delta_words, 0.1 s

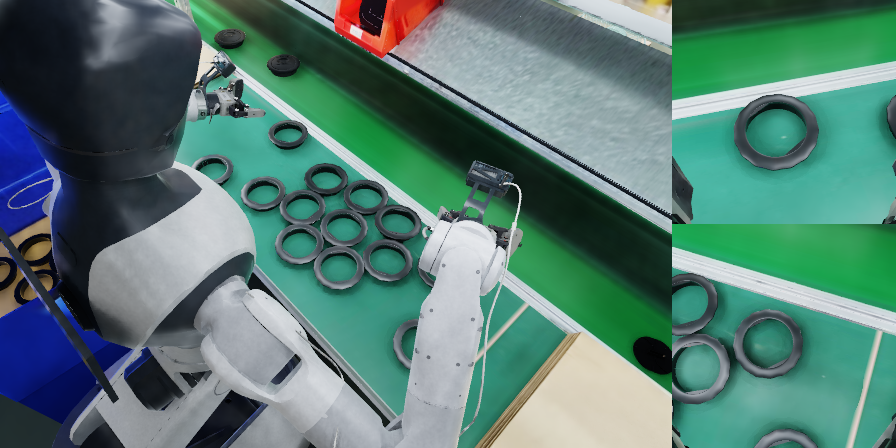R 270 667 508, 38 59 71, 87 2 -49, 126. L -211 748 991, 84 25 48, 51 -3 -86, 126. Camera 938, 0 80 61, 100 0 0

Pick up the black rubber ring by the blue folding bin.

R left 1 down 3 away 6 close 40 L left 3 down 2 near 2 cw 1 close 40
